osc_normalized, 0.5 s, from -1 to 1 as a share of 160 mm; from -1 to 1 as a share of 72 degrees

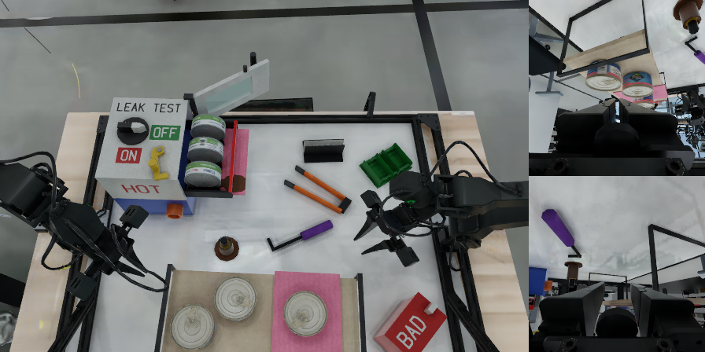R -40 -209 124, -34 72 -61, -91 -42 1, 29. L -130 244 267, -36 -60 -71, 87 -50 -2, 0. Camera -304 9 1034, 43 0 -90, -1 -100 -1

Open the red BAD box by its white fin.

[-0.387, -0.414, 0.374, -0.001, 0.001, -0.001, 0.29, 0.000, 0.000, 0.000, 0.000, 0.000, 0.000, 1.00]
